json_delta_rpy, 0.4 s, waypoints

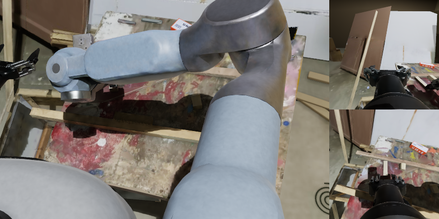R 495 74 38, 44 3 -90, 9 -100 1, 53. L 546 300 153, 95 -12 -28, -14 -99 -2, 103. Camera -6 -206 850, 46 13 -88, 7 -99 -12

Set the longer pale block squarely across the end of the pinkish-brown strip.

{"right": {"position": {"x": 10.4, "y": 0.7, "z": -20.9}, "rotation": {"roll": 0.1, "pitch": 0.1, "yaw": 0.1}, "grip": 0.52}, "left": {"position": {"x": 0.0, "y": -0.2, "z": -0.1}}}
